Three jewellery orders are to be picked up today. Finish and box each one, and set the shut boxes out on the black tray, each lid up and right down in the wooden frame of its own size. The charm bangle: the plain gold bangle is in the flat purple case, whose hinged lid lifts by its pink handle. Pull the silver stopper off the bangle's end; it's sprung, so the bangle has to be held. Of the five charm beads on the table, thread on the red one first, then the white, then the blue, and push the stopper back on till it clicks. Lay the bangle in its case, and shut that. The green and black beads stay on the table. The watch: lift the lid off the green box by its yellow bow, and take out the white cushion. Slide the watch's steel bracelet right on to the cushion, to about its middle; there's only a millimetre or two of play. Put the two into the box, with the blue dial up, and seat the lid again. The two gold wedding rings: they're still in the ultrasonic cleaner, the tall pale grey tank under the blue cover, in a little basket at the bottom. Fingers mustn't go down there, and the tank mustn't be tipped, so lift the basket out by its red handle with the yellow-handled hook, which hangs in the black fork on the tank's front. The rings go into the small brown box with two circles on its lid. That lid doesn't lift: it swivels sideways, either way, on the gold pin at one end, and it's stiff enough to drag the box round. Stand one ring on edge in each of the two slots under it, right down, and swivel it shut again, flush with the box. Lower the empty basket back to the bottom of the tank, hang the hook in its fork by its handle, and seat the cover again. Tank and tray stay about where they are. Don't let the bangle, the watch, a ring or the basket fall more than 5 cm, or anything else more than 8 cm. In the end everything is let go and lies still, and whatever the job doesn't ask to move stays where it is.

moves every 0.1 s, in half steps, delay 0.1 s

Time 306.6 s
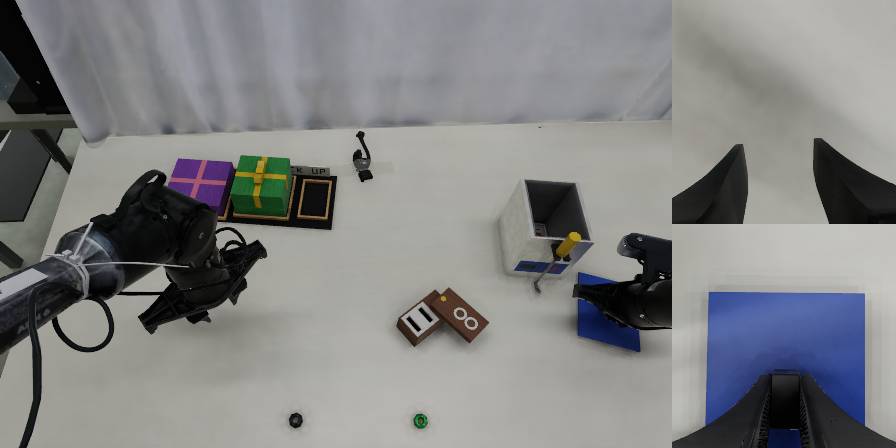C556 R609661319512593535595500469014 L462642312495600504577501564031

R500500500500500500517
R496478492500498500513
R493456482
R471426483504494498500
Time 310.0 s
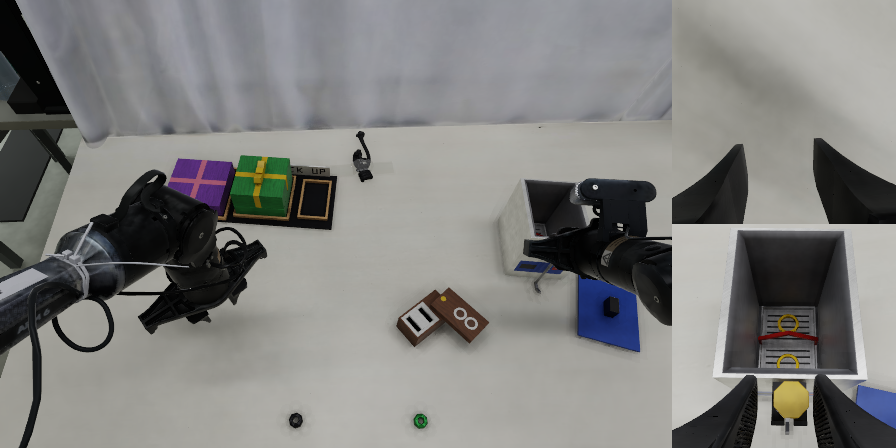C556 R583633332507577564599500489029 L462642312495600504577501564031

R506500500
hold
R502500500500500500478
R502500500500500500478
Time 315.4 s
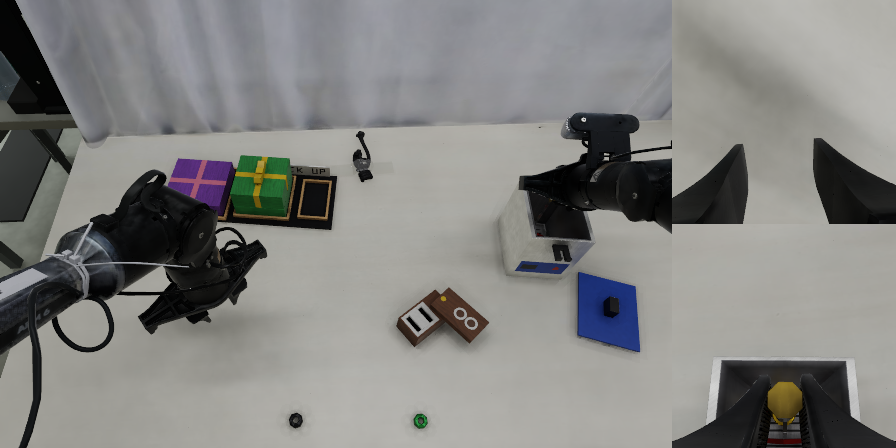C556 R586631354507577563599500489014 L462642312495600504577501564031

R495474472
R493462484
R496450492
R496448494
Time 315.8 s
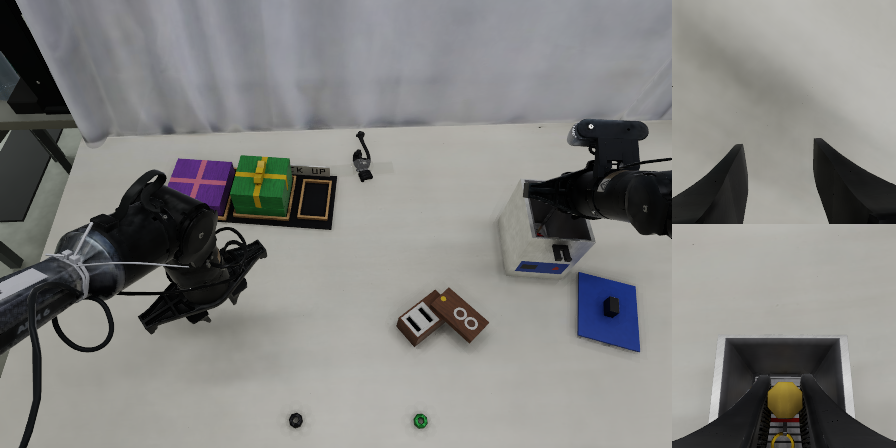C556 R586628351507577564599500489014 L462642312495600504577501564031

R498424498
R500402500
R500386498
R498376498
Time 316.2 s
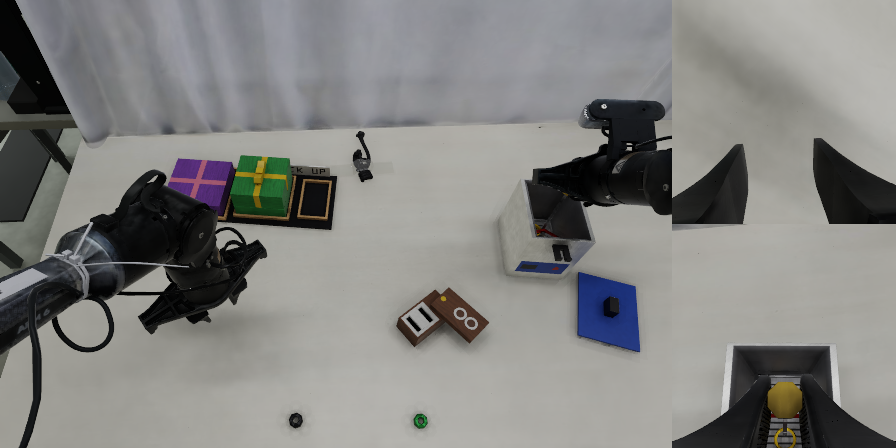C556 R586617351508577563599499489014 L462642312495600504577501564031

R498376496
R498378494
R498394494
R500408492
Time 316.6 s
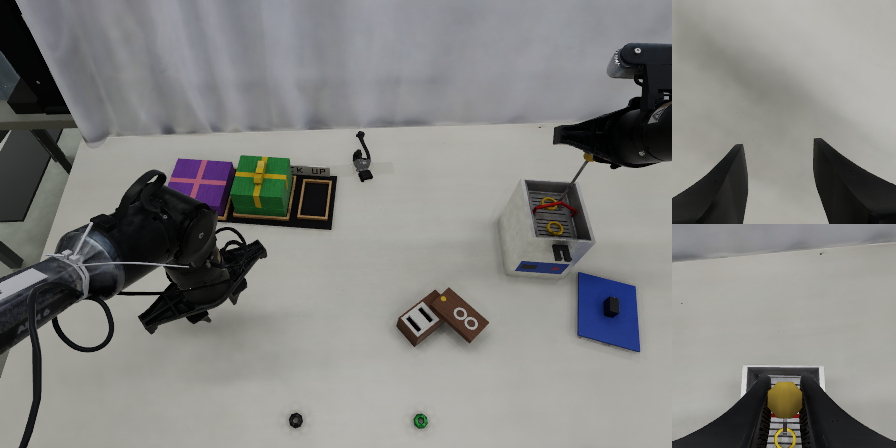C556 R586602351508577563599499489014 L462642312495600504577501564031

R500438494
R500460494
R500478496
R500482498
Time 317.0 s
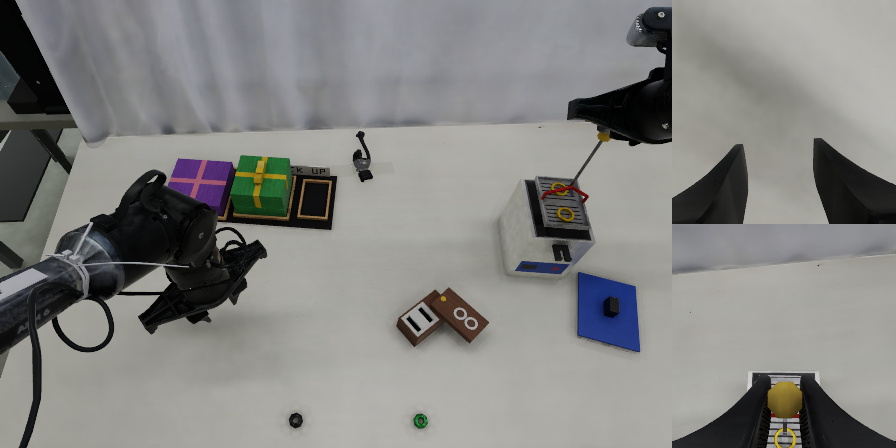C556 R586594351508577563599499489014 L462642312496600504577501564031

R500482498
R500480498
R500484498
R502486498
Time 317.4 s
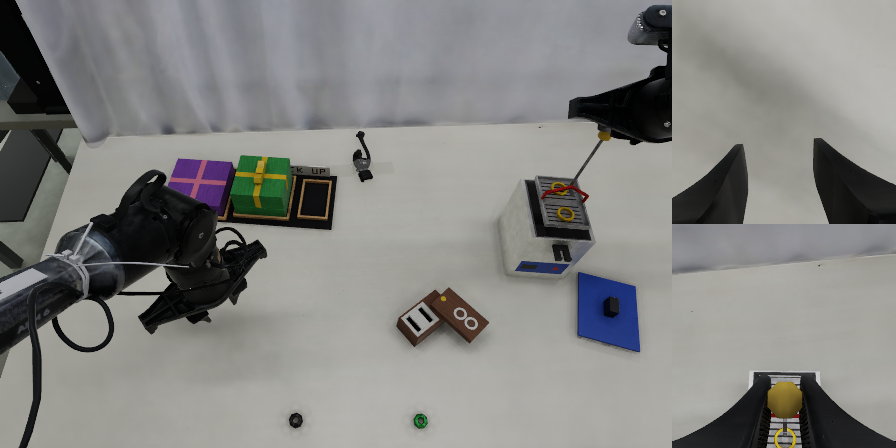C556 R586593351507577563599499490014 L462642312496600504577501564031

R502490498
R500494500
hold
hold
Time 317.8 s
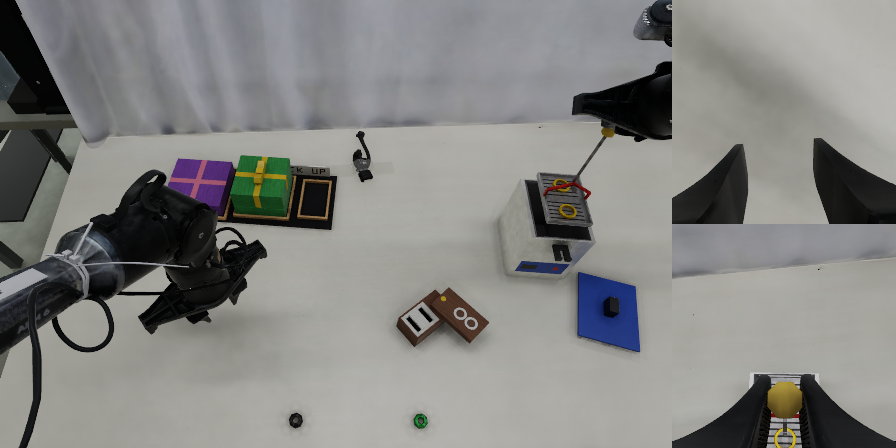C556 R586592351507576564599500490014 L462642312496600504577501564031

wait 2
R471496489500494500490
R445490479500486500490
R418486466500478500490
R402490455498472500490
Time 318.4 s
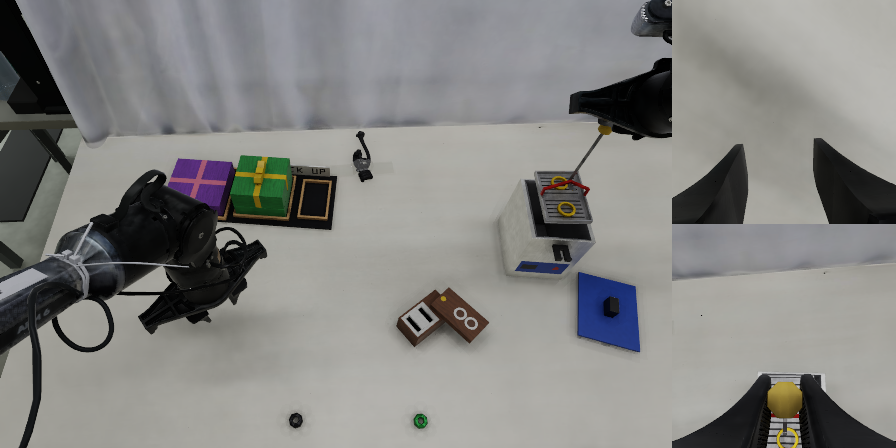C556 R582590349505575565600500493014 L462642312496600504577501564031

R393502451498470500490
R389512452496470500490
R390526456496472500490
R392536459498472500490
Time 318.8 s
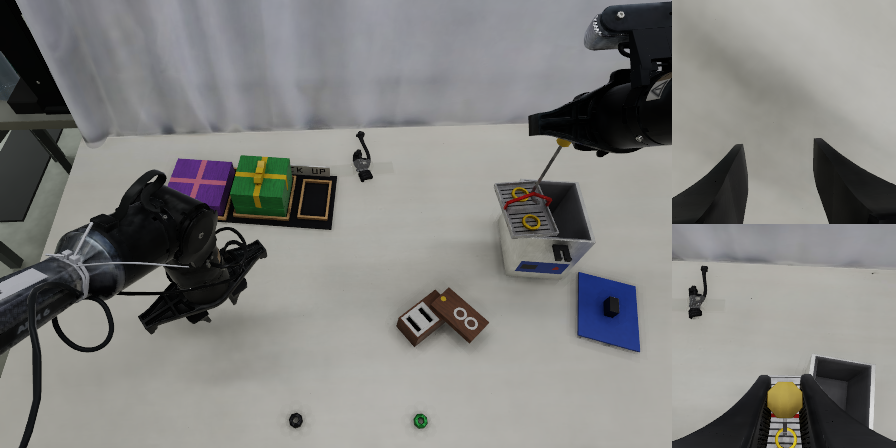C556 R565588341494576565600500509014 L462642312496600504577501564031

R394546463498472500490
R396550465500474500490
R396550465500474500490
R396550465500474500490
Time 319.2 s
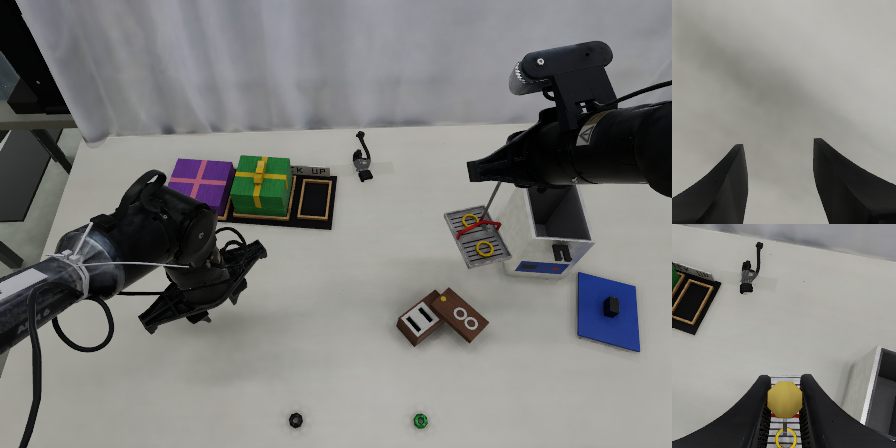C556 R546595334483577562596500527014 L462642312496600504577501564031

R398546465502474500490
R400546463502474498490
R398546463502474498490
R398546461502472498490
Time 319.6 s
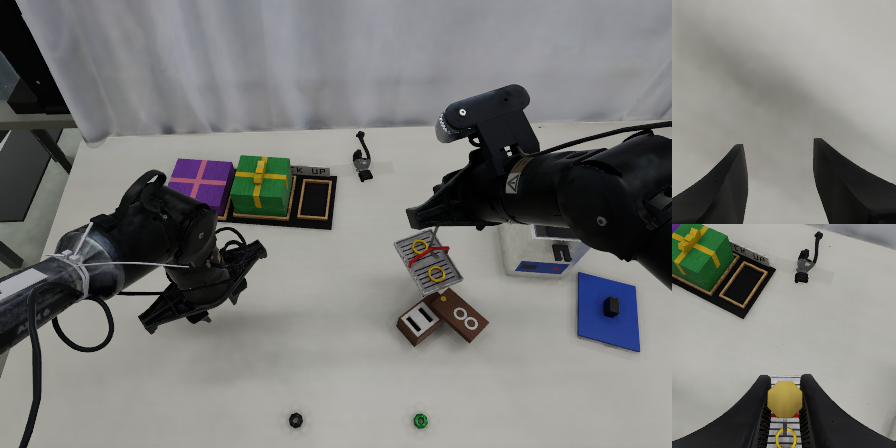C556 R531601328475576559592500539014 L462642312496600504577501564031

R396550463500472498490
R396556463500472498490
R398558461500474498490
R398560461500474498490
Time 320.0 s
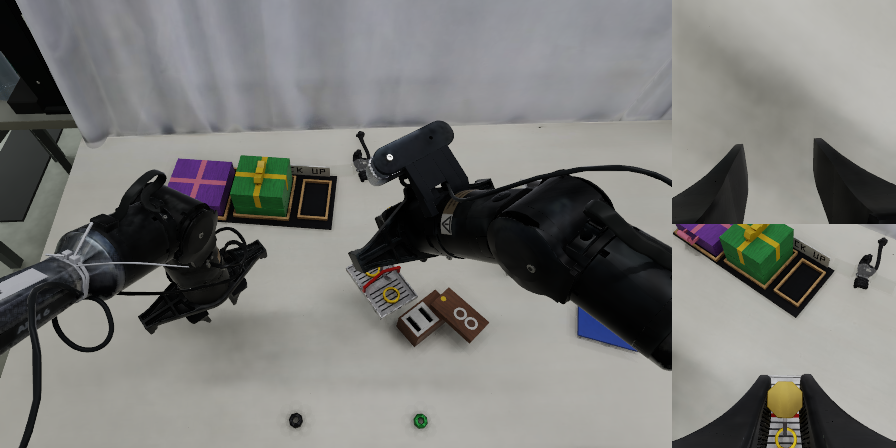C556 R512607321464576555584500555014 L462642312496600504577501564031

R406568463498476498490
R416574464498478498490
R445586473498484498490
R467592482500490498490
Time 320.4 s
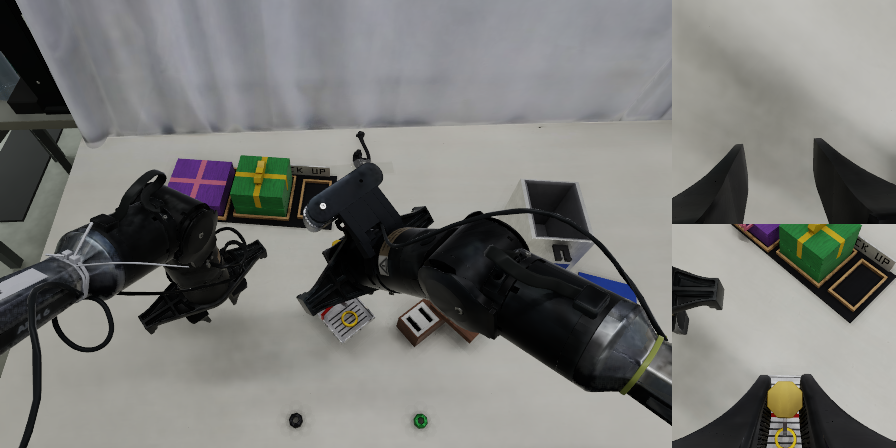C556 R500614316459576550577500564014 L462642312496600504577501564031

R486584491
R492574496
R494560498
R494550496
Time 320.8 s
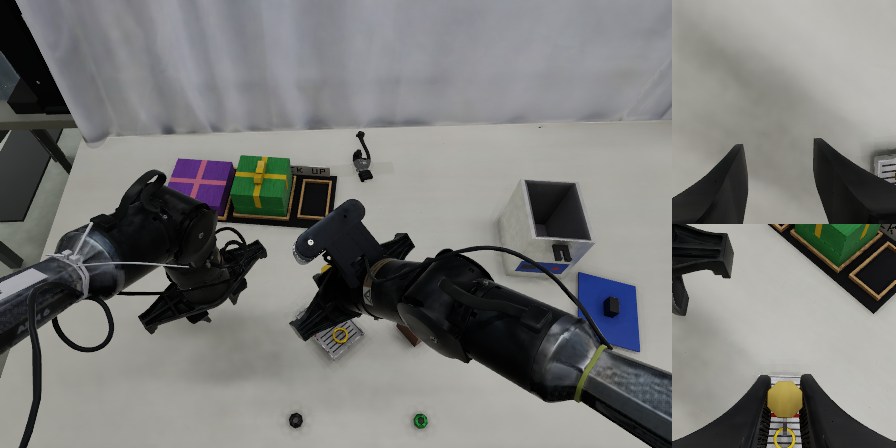C556 R498625315458576549576500565014 L462642312496600504577501564031

R496538494
R498530492
R500528492
R499528490496498496490
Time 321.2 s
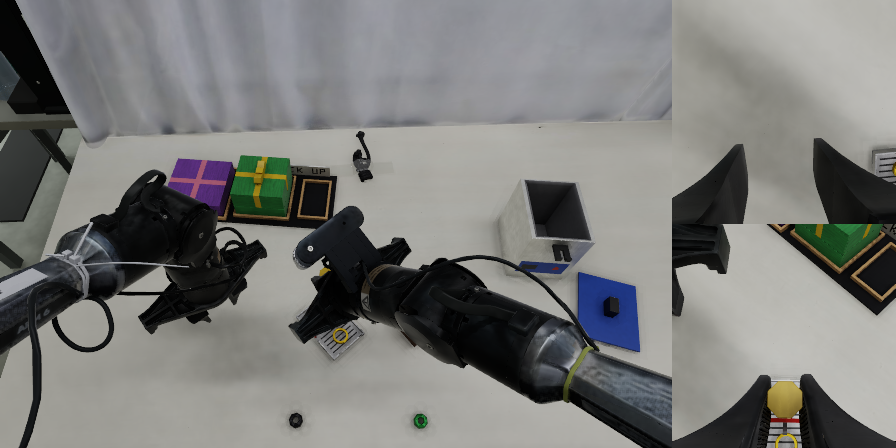C556 R497627315457575551576500565014 L462642312496600504577501564031

R499528490496498496490
R502522492
R492512508
R483504525500502500490
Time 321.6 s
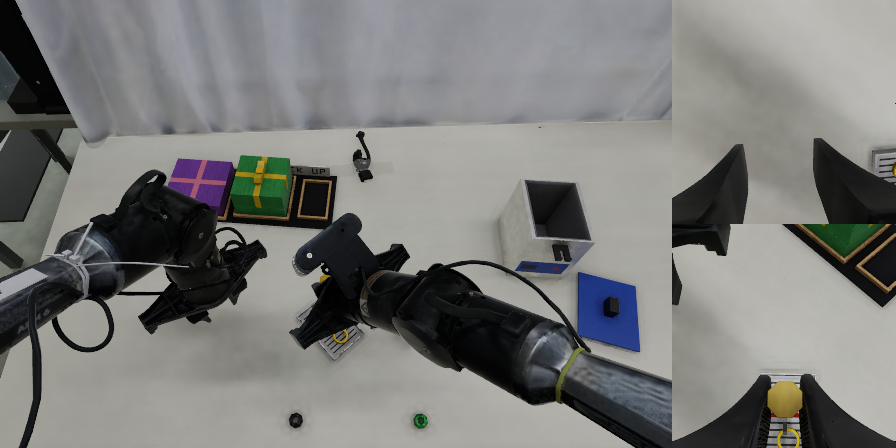C556 R497630315457576549575500566014 L462642312496600504577501564031

R474498537
R472492541502504504490
R481470529
R493454514
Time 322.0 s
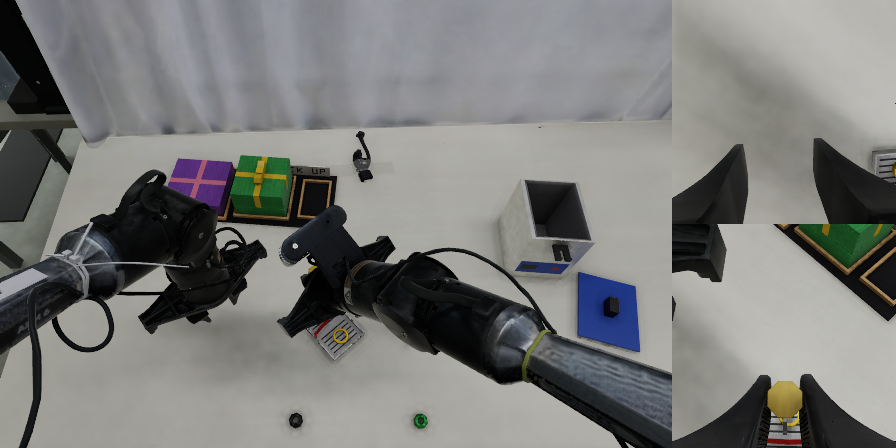C556 R493631319457576550575500566014 L462642312496600504577501564031

R506422500 L530508504
R515396489 L559516509498498498500
R542402454 L593526513496496496500
R566426421 L611536514492496496500
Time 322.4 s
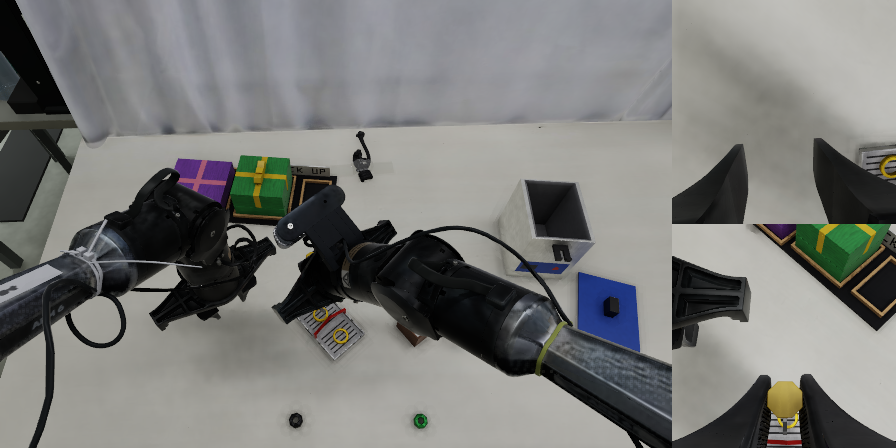C556 R494622319458576550576499565014 L466642314496600505577500564031

R587462397498500500490 L621540512490496497500
R592488389 L623542510490496497500
R596496389 L598536501492496496500
R596494389 L574528494492496498500
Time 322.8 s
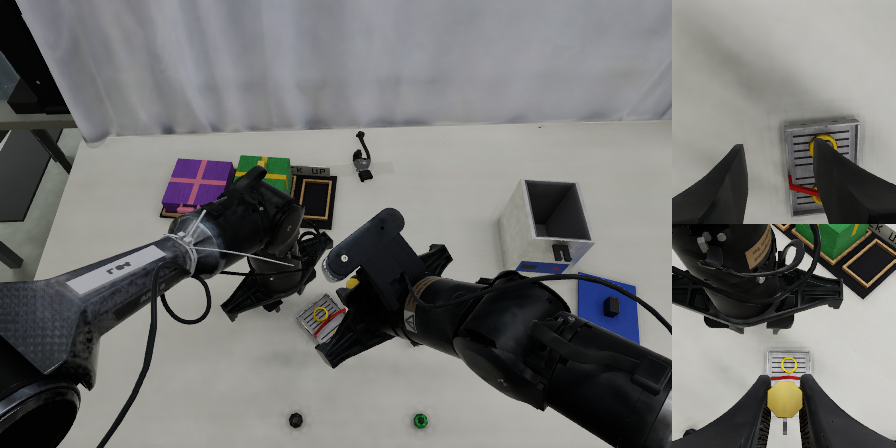C556 R509615301457576550576500565014 L488648318500600503576498565031

R596494389 L548520494492498500500
R597494391 L536518494494498502500
R578496414 L520514491494498502500
R559498437 L509512490494498502500
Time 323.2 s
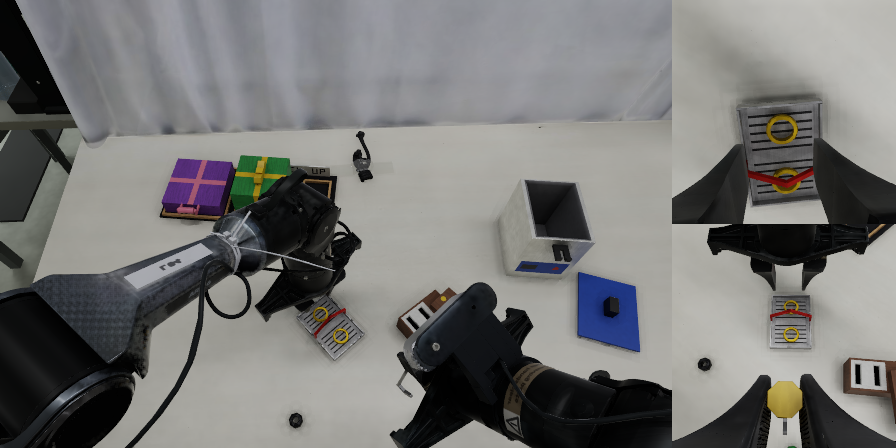C556 R522614285457575550576500565014 L494650318501600502576497565031

R540498458 L503510490494500502500
R532498466 L501510490
R523500479 L501510490
R513500489 L499510490
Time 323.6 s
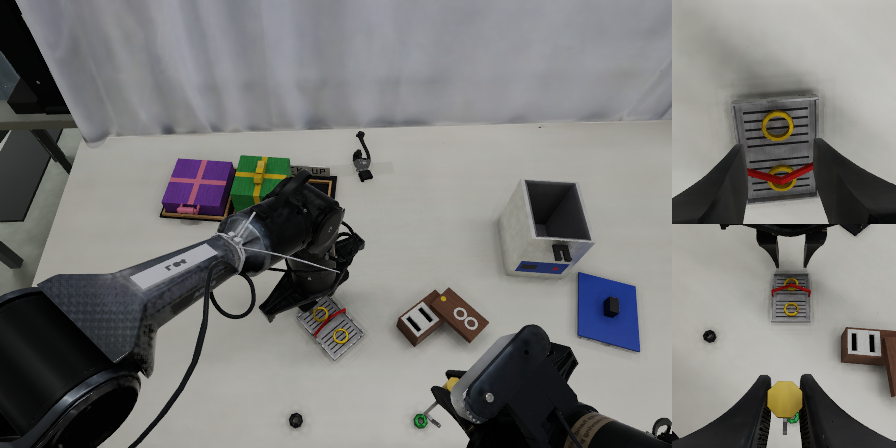C556 R528613278456575550576500565014 L495650318501600502575498566031

R508500496 L502508492
R506500498 L502504494
R506500498
R506500498
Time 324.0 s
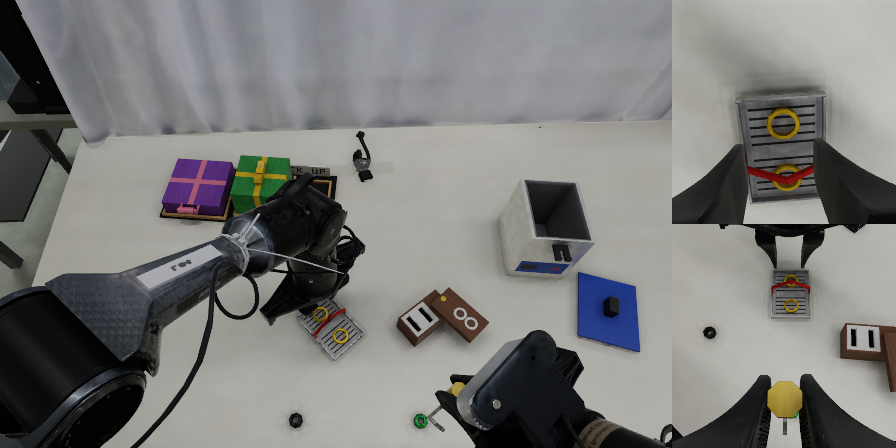C556 R529613277457575550576500565014 L495651317500600500576500566031

R506500498
R504500498
hold
hold
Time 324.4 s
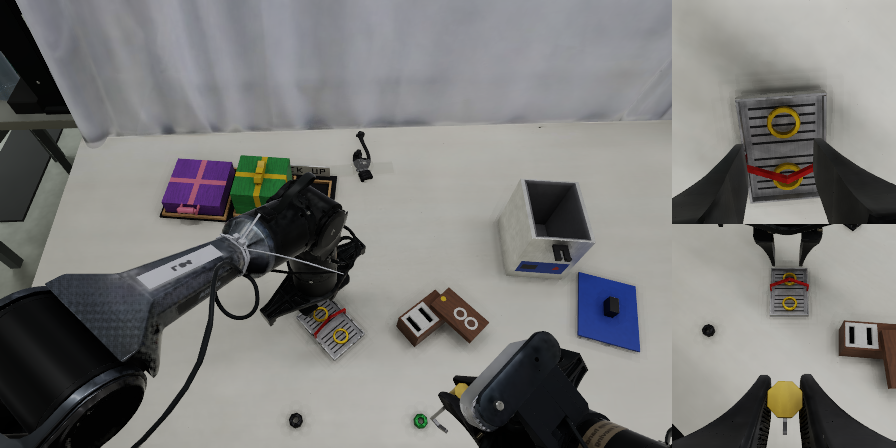C556 R529613277457575550576500565014 L495651317500600500576500565031

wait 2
L498520508
L499538516
L499552518
L501554516
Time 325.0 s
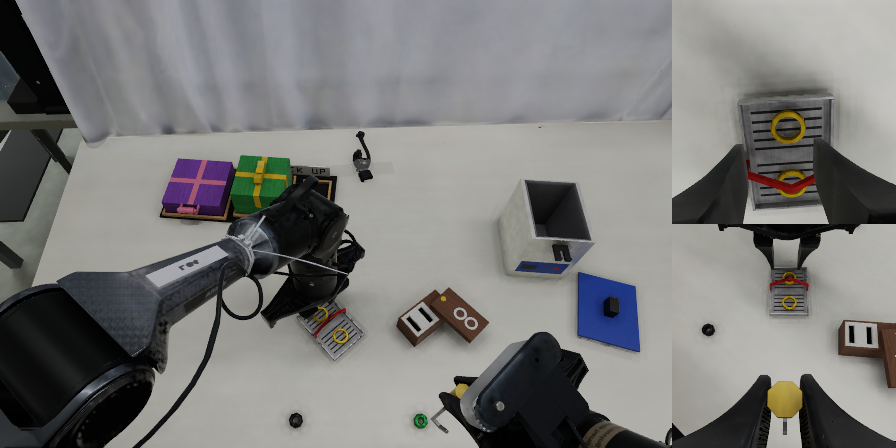C556 R529613277457575550576500565014 L495655317499600498576502566031

L501546514
L499540510
L496526506
L496516504
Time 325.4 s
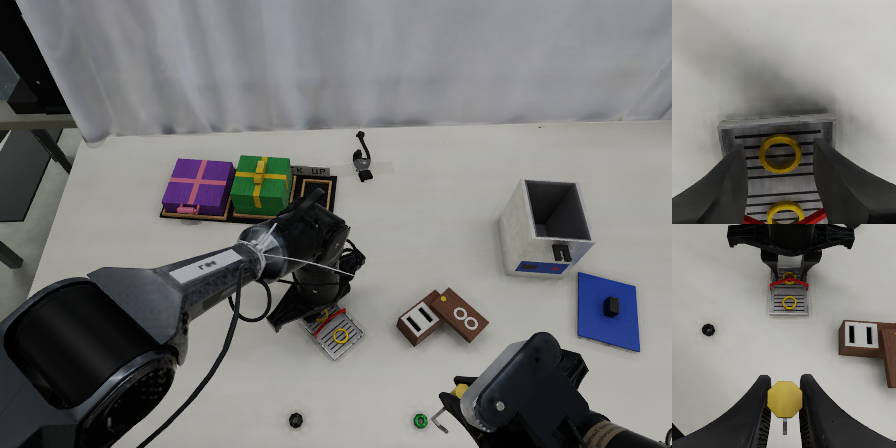C556 R529613277457575550576500565014 L495661318499600499575501566031

L494508504
L494506504
L494506504
L494506504
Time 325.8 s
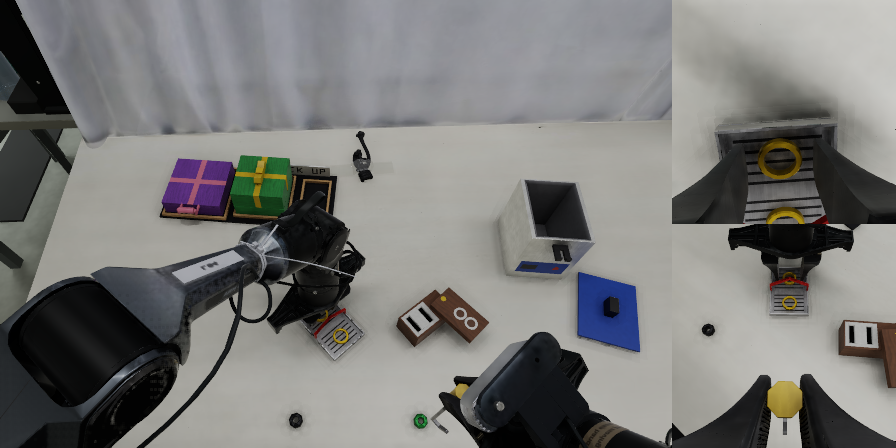C556 R529613277457575550576500565014 L495662318500600499575501566031

L496504504
hold
hold
L500502500502500500481
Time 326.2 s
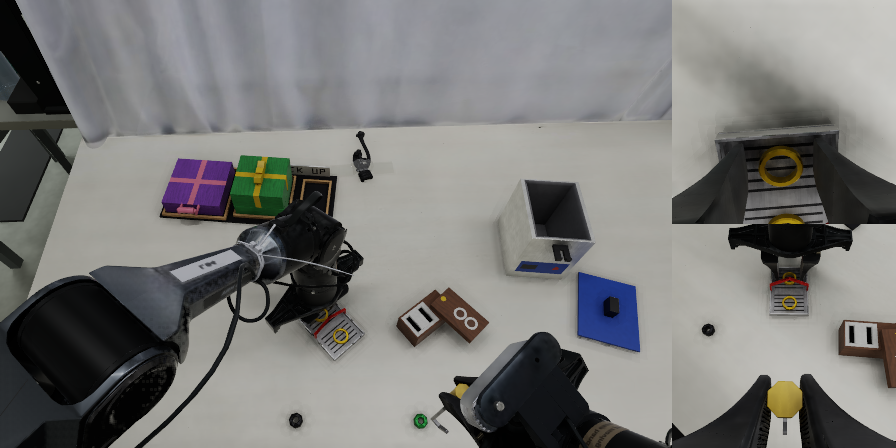C556 R529613277457575550576500565014 L495663319500600499576501566031

L500502498502500500481
L500500500502498500490
L500500500500500500491
L500500500500500500491
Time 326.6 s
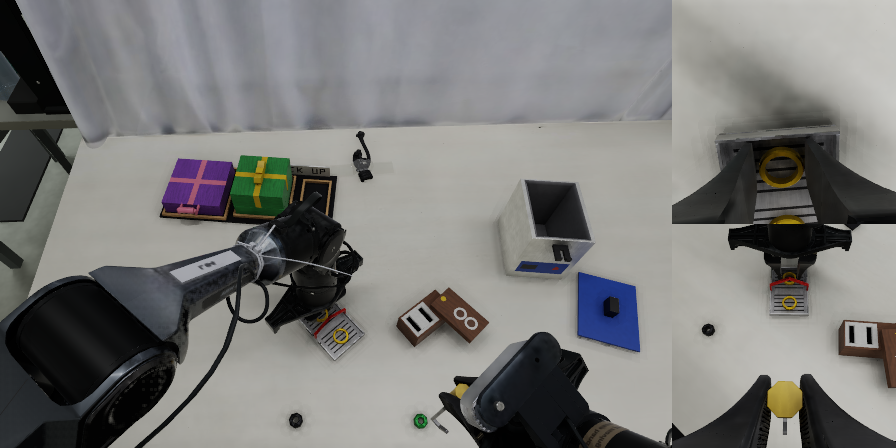C556 R529613277457575550576500565014 L495663319500600499576500566022

L500500500500500500491
L500476498
L498454496
L500428496504512504490
L506408500508522504490
L514416505520548509490
L520434509529570513490
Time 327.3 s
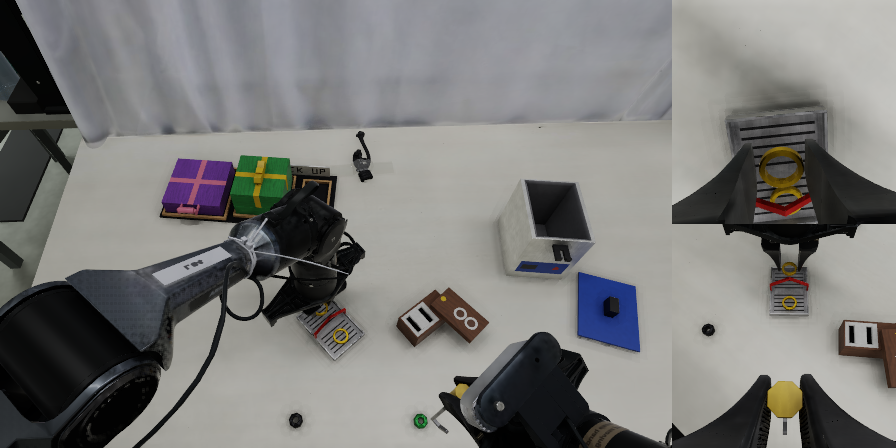C556 R529613277457575550576500565014 L496653319499600503581499559022

L527448511533586514490
L529456513535590514490
L537462514539590510490
L545466514540592504490
